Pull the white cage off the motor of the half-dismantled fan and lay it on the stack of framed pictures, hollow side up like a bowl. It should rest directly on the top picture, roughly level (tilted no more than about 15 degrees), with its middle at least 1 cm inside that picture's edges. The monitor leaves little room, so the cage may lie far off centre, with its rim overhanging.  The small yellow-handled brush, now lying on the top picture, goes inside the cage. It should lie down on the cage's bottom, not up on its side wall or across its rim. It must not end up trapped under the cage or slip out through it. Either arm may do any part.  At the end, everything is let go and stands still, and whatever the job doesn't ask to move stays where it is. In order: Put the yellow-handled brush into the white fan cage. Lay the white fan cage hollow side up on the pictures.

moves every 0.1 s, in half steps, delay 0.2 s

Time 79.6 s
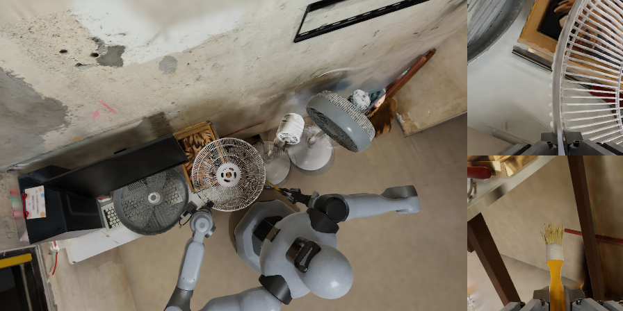C578 R573891282422549539554521582014e687783260 L476857263502595532567475569007e453785152

L496500504e496484504
L498496504e496484502
L496494504
L497494506
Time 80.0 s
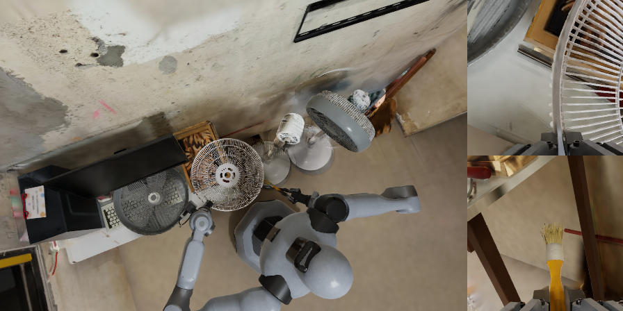C578 R573891282422549539554521582014e687783260 L475859262502595531567476571007e453784153

L499494506
L499494506
L498496504
L498496502
hold
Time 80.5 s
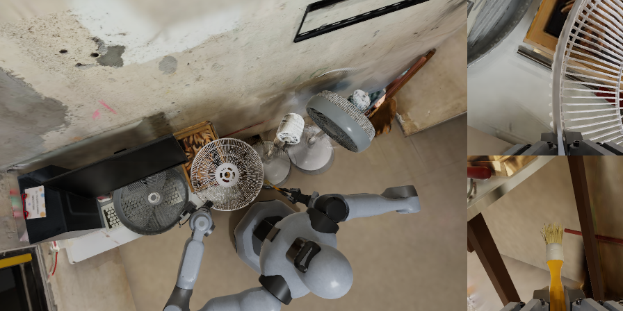C578 R573891282422549539554521582014e687783260 L475858263502595532566475571007e453783153

hold
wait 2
L496504500
L494510501
L492512501
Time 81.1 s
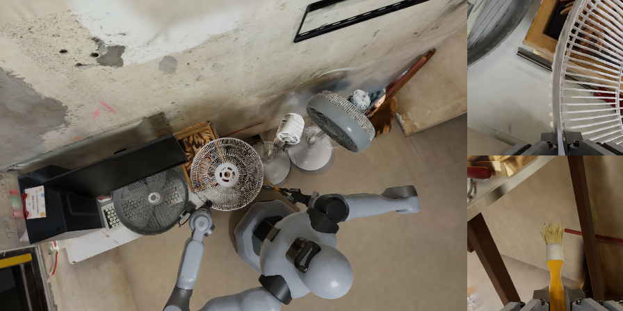C578 R573891282422549539554521582014e687783260 L475858263502595532566475570007e453783153

L494514499
L496518498e498488502
L498518496e496486502
L496516496
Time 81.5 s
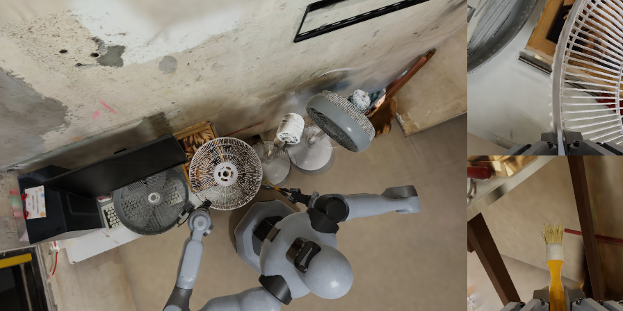C578 R573891282422549539554521582014e687783260 L473860264502595533566474570007e453783153

L496516496
L500516496
L502516496
L502516498
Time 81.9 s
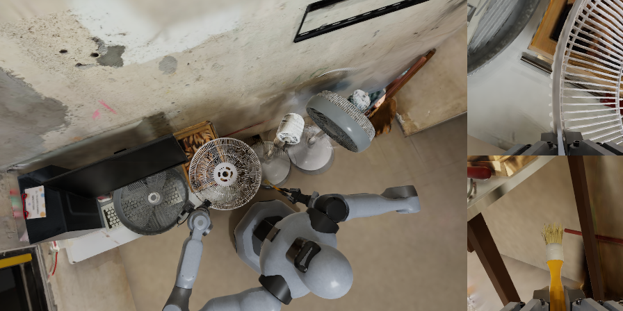C578 R573891282422549539554521582014e687783260 L473862264502595532566475570007e453782153

L502518498
L504518498
L504518498
L504518498
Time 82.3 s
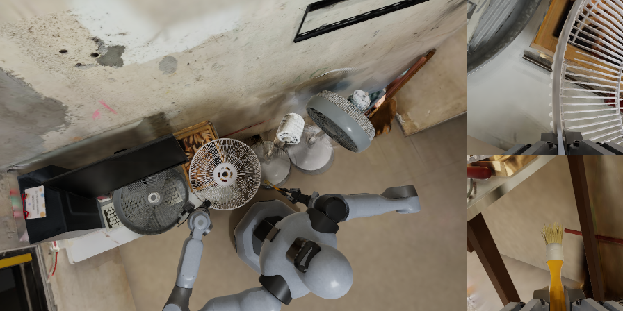C578 R573891282422549539554521582014e687783260 L472864264502595532566475571007e453783153

L504522496
L500500500500500500495
L500500500
hold
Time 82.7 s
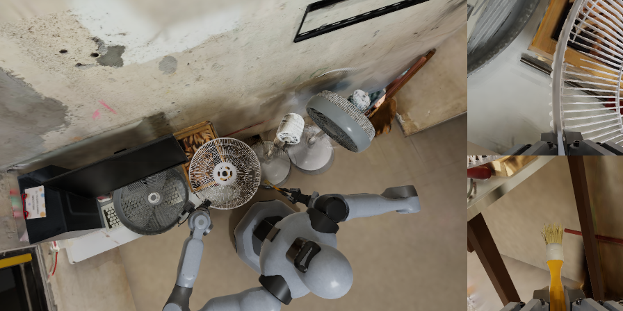C578 R573891282422549539554521582014e687783260 L472865265501594534566474570007e453784153

hold
hold
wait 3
R507474509498500504490 L502502498500500500535
R514448519499500510490 L500502498500500500535
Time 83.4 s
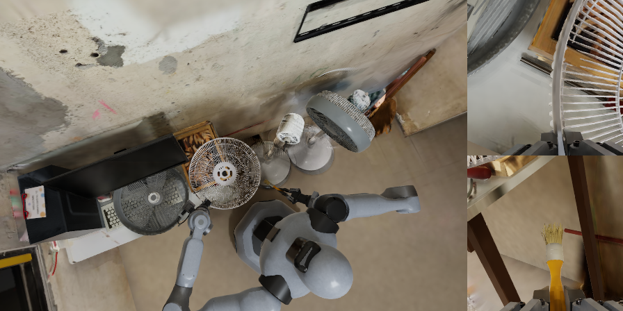C578 R573891282422549539554521582014e687781261 L472865265501594533566474570007e453784153

R513434523500498514490e504444504 L500502498500500500528
R509434523500498514490e505444487 L500502498500500500509
R509430529500500514490
R506456515499500508490
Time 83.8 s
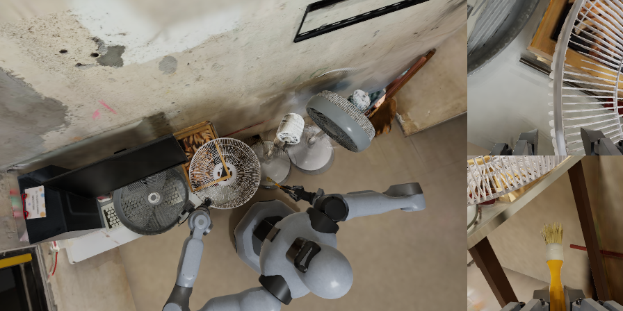C578 R575880286418542538551526582014e687773262 L472865265501594534566474570040e453784153

R499458512499498506490e502470466 L498490496
R496442521499500512490e502466449 L497478494
R496428533502502514490 L495468494
R496456519499500508490 L496476500
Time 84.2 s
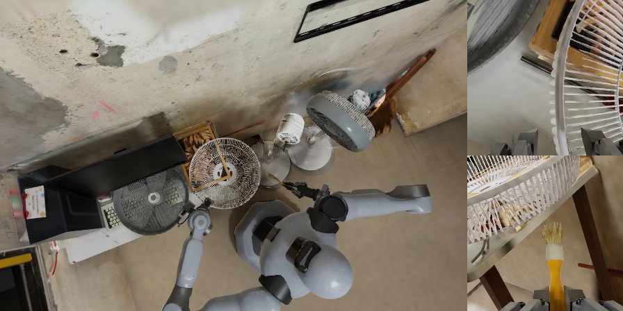C578 R576869290415536538549531581014e688766260 L472864264502594533566474570040e453783152

R482444520499498510490e500478464 L489460493502500504500
R471416531498498516490e500476448 L486440481
R453402546500502518490 L477428476507500509500
R438410541502500516490 L473432471512500515500
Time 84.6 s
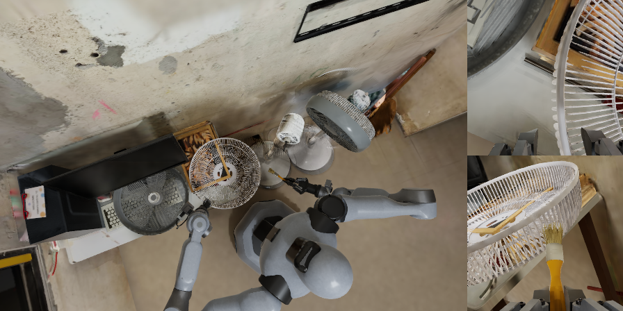C578 R573856296412529538546536581014e688761255 L471856262501594533566474570040e454780148

R431430530501498512490e502530466 L474450467512500515500
R434450522501498508490e503550455 L476464468510502513500
R436452525503500510490 L478472468507502511500e522480445
R459468513503500506490 L486480481505500507500e514482466
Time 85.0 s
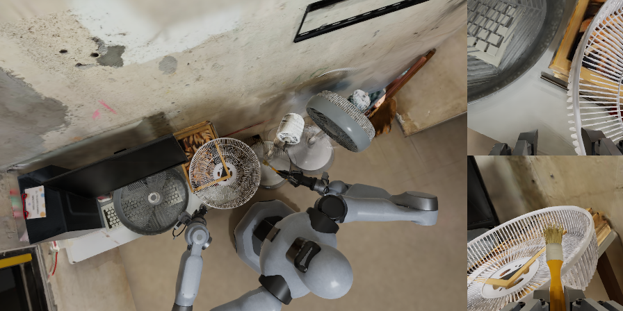C578 R561843302410522538544540581014e688763251 L465846255492591540569476569040e456775138

R455478509 L497494492
R439484511502498502490e501556522
R423474511502496504490e498572532
R453482507
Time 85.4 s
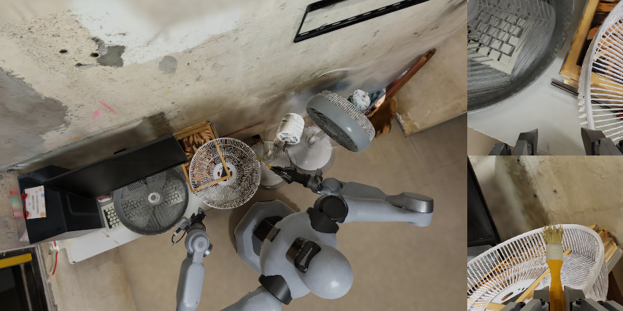C578 R551839306410520538543539581014e688771251 L463844253489590542570477568040e458773133

R450486502502498502490
R438498507504500498490
R422490505
R450490500 Le500486498
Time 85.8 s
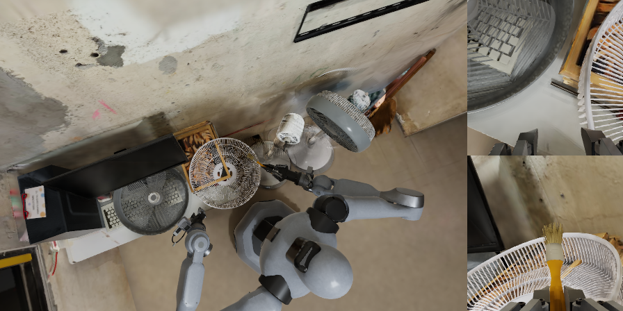C578 R540838308410521539544537582014e687783258 L463844253489590542570477568040e458773133

R450498500504498498490 Le500484498
R438510503505498491490
R424504501506498495490
R451500498
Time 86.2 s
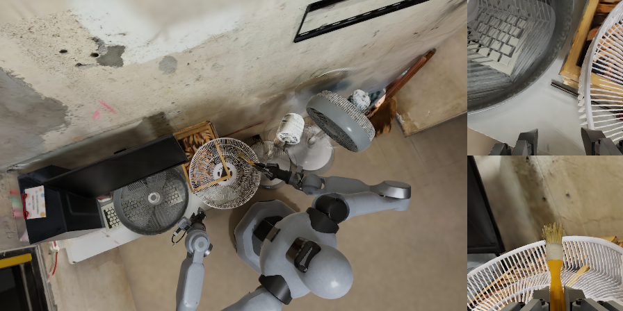C578 R529839310411523539545534583014e682796267 L463844253489590542570477568040e458772133

R453512497501498494490
R442524501505500487490
R428520502507500489490e435596532
R455512497
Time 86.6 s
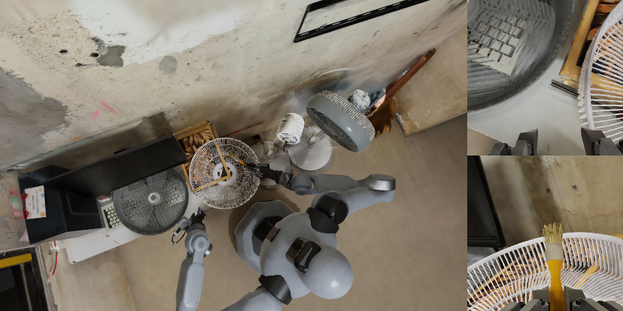C578 R518842310412527540547529583014e675809275 L463844253489590542570477568040e458772133

R460518499503500494490
R450536500506502485490 Le500486500
R437538499506504483490 Le500484500
R459520497503502490490
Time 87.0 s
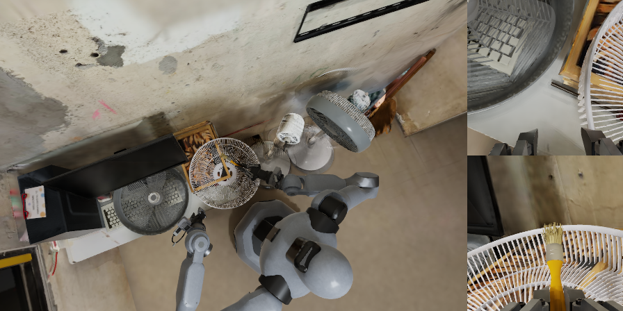C578 R508848311415533542550522584014e664823279 L463844253489590542570477568040e458771133

R464526498503502488490
R464542500506504481490
R461540496504504483490
R471530495503504488490
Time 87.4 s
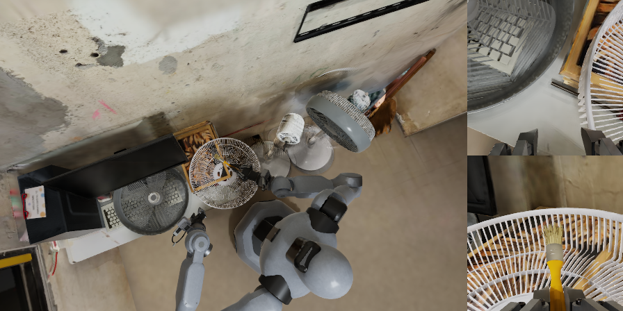C578 R500855311421541546554513583014e651835280 L463844253489590542570477568040e458770133

R480526498503504490490
R486526498503504490490e465512524
R490524499501504490490e470504534
R492518497501502490490
